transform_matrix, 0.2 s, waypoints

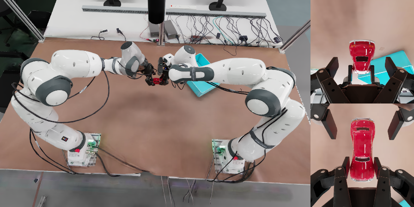R 438 -17 192, 0 38 -92, 100 -1 0, 47. L 439 31 200, -2 -44 -90, 100 -1 -1, 88. Camera -153 9 1127, 40 1 -92, 4 -100 1
right matrix: 0.008 1.000 0.002 0.438 0.923 -0.008 0.384 -0.017 0.384 -0.001 -0.923 0.192; gripper: 0.047
left matrix: 0.001 1.000 -0.016 0.439 0.899 -0.008 -0.438 0.031 -0.438 -0.014 -0.899 0.200; gripper: 0.088

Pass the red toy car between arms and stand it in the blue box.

right matrix: 0.010 1.000 0.002 0.441 0.928 -0.010 0.374 -0.059 0.374 -0.002 -0.928 0.197; gripper: 0.007
left matrix: 0.007 1.000 -0.005 0.437 0.897 -0.009 -0.442 0.072 -0.442 -0.001 -0.897 0.249
